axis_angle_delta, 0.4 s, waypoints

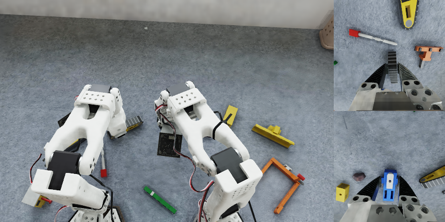R 189 -15 44, -1 -1 -100, 12 99 -1, 23. L 193 102 38, 0 0 -100, 86 51 0, 16. Camera -2 0 553, 41 -1 -91, 3 -100 3

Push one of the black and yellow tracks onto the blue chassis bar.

right position: 0.2 -0.1 -0.8; rotation: 0.38 -0.76 -0.53 0.2; gripper: 2.2
left position: 0.4 -0.3 0.2; rotation: -0.09 -0.96 -0.25 0.7; gripper: 3.1
